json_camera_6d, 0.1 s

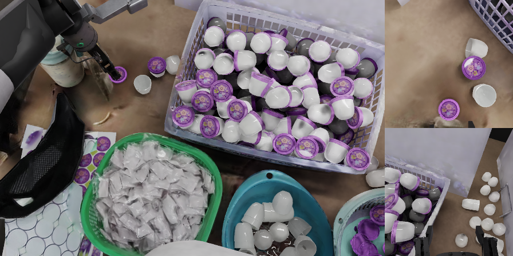R 455 -28 729, 0 -59 81, 100 -4 -2, 70. L -200 -153 929, 15 23 96, 56 78 -27, 57. Camera 900, 0 -33 -94
{"right": {"position": [0.455, -0.028, 0.729], "rotation": [-0.047, -0.809, -0.586, 0.999, -0.040, -0.024], "gripper": 0.070}, "left": {"position": [-0.200, -0.153, 0.929], "rotation": [0.817, -0.576, 0.011, 0.557, 0.785, -0.272], "gripper": 0.057}}

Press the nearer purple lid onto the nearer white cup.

{"right": {"position": [0.455, -0.028, 0.729], "rotation": [-0.047, -0.809, -0.586, 0.999, -0.040, -0.024], "gripper": 0.070}, "left": {"position": [-0.202, -0.154, 0.929], "rotation": [0.818, -0.575, 0.013, 0.557, 0.785, -0.270], "gripper": 0.058}}
